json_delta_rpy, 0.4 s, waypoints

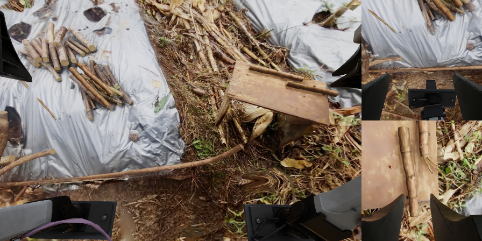R 383 -451 180, 35 57 -74, 92 -38 14, 36. L 272 359 306, 48 2 -88, 1 -100 -1, 87. Camera 60 2 553, 43 1 -90, 2 -100 0

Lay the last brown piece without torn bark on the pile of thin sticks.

{"right": {"position": {"x": -8.3, "y": -11.1, "z": -32.3}, "rotation": {"roll": 1.3, "pitch": 0.7, "yaw": 3.3}, "grip": 0.43}, "left": {"position": {"x": 0.1, "y": -0.1, "z": 0.2}}}
